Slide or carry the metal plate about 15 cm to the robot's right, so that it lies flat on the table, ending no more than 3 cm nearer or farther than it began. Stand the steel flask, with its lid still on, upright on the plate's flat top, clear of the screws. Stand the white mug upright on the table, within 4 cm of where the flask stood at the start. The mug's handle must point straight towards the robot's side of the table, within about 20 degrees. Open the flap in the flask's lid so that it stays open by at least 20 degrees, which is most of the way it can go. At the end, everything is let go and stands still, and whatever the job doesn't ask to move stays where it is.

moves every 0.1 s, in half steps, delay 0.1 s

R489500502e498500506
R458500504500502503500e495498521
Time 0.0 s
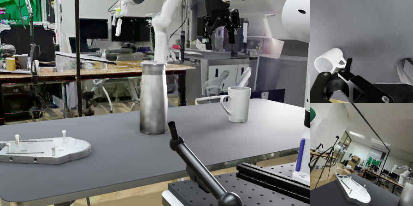C511 R546519543514598514416519448089e588414433

R408500505500506507500e485498544
R349502504499512512500e470498569
R295510497497516515500e450502592
R251520482493518517500e427510610
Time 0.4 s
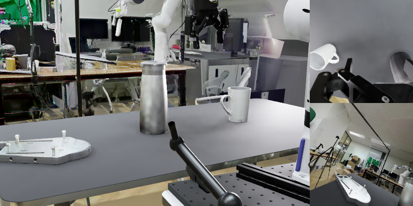C511 R533518542511598515415517451089e586414437

R219532462488522516500e400520618
R294530471490518510500e417518591
R284538450489520509500e400528583
R269546419487522508500e384540571
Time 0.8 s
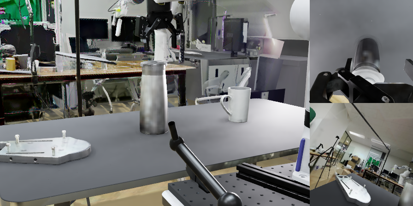C511 R493522535503599511410508458089e573416450

R235554375484524508500e362552558
R299544399488518503500e387544539
R306552379487518501500e379554524
R321558368488522499500e380560509
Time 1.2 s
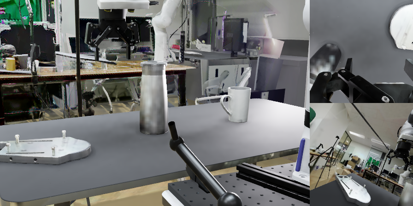C511 R459529515499600506406501465089e558422456

R324560345490522497500e378566495
R339562337489520495500e383568484
R374556357492518494500e401562480
R417540407492514494500e427548484
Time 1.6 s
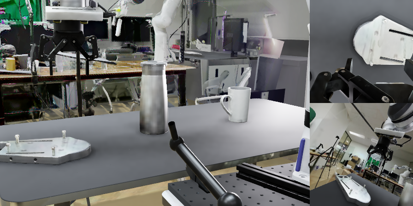C511 R436537493498600502404498473089e545428455

R459522461495510494500e457532494
R487506498496508495500
R502498511496506495500
R507496507496504495500
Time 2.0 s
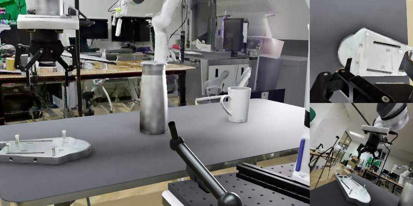C511 R428541484498600501403498476089e538433454

R507498500496504495500
R507500497496502495500
R504502498
hold
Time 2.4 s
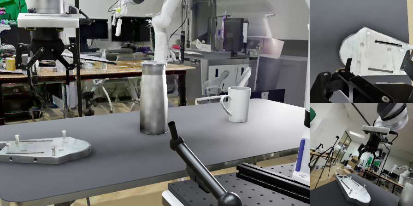C511 R428540485500600500403500477089e537433454

hold
hold
hold
hold
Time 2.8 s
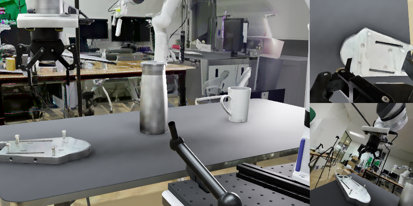C511 R428541485500600500403500477089e537434454

hold
hold
R504524495500500500460
R504548491500500500460
R504572488500498500460
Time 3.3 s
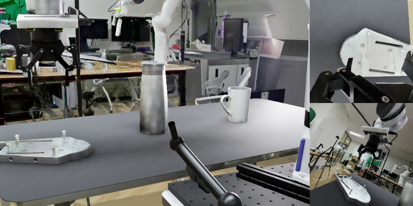C511 R429542484501600499403501477076e536435454

R504588488502498501470
R501594488502498504480
R501594488501498506490
R501590488501498506500
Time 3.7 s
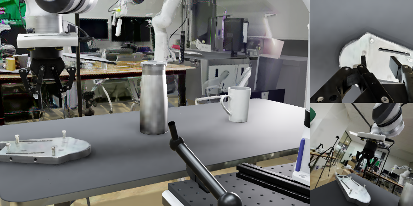C511 R429554482503600499403502476046e533438455

R502588487503498507500
R502586487503498507500
R503586485501498506500
R501582488
